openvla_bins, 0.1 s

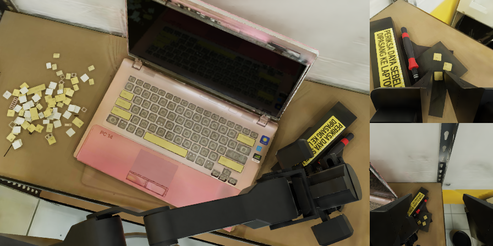R 354 34 630, 18 -50 85, 97 24 -6, 85. L 270 124 853, 57 0 82, 39 88 -27, 19. Camera 877, 0 -28 -96

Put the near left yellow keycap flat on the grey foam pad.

128 128 128 128 128 128 252 128 127 124 128 128 128 78
